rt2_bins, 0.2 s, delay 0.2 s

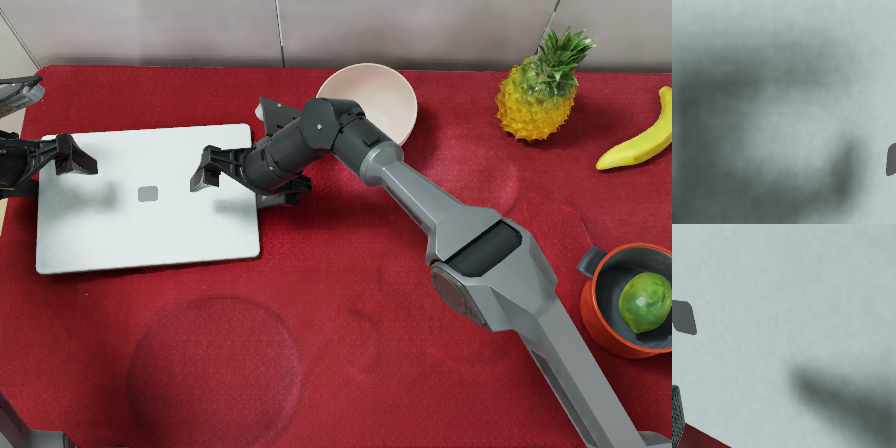R 398 161 46, -5 65 -76, 5 -75 -65, 100. L 412 393 60, 19 -45 -88, 10 -88 47, 100. Camera -10 11 961, 37 0 -93, 1 -100 0

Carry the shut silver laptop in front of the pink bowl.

0 128 128 127 128 128 127 0 128 128 128 127 128 128 0
